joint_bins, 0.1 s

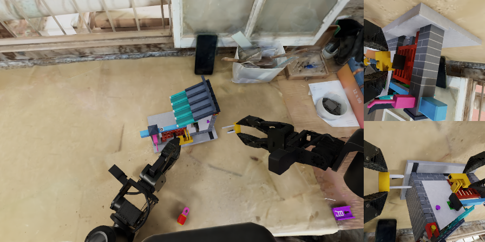R joints -42 -95 65 -136 -7 4 15, 402 -193 85, 52 59 -62, 70 12 70, 35. L joints 16 45 -39 -136 115 -18 3, 369 10 74, 79 -61 -10, 17 5 98, 35. Camera 164 16 718, 40 -3 -91, -7 -100 0

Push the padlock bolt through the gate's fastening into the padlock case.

137 138 139 121 158 147 103 52 128 128 128 128 128 128 128 53
